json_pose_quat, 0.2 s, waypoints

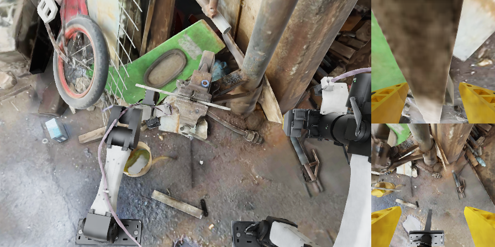R 274 -300 707, 46 -1 -89, -2 -100 0, 94. L 527 183 136, 33 5 -94, -88 -33 -33, 75. Camera 50 7 1269, 36 1 -93, 2 -100 0
{"right": {"position": [0.274, -0.300, 0.707], "rotation": [0.003, 0.972, -0.010, 0.234], "gripper": 0.094}, "left": {"position": [0.527, 0.183, 0.136], "rotation": [0.119, -0.808, 0.564, -0.123], "gripper": 0.075}}

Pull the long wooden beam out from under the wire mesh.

{"left": {"position": [0.531, 0.182, 0.135], "rotation": [0.115, -0.806, 0.565, -0.133]}}
